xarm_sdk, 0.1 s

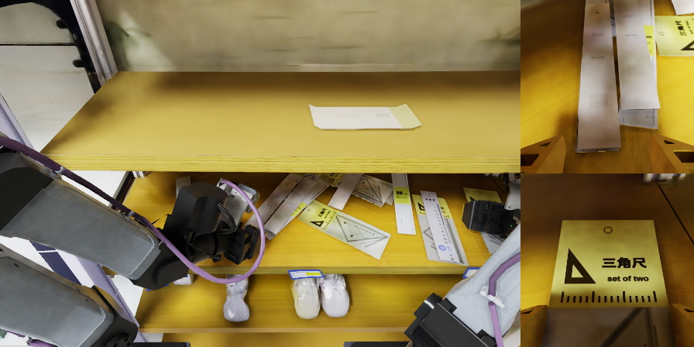R 292 -493 20, 79 -16 -59, -20 -98 -1, 73. L 245 39 38, 68 -48 -55, -57 -82 1, 50. Camera -155 6 526, 76 1 -65, 0 -100 -1
right.set_servo_cartesian([291.9, -493.4, 19.7, -179.5, -54.1, -11.9])
right.set_gripper_position(670)
left.set_servo_cartesian([244.9, 38.9, 38.3, 179.0, -56.7, -34.2])
left.set_gripper_position(461)

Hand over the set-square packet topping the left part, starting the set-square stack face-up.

right.set_servo_cartesian([292.0, -491.7, 12.9, -178.8, -53.6, -12.6])
right.set_gripper_position(577)
left.set_gripper_position(454)
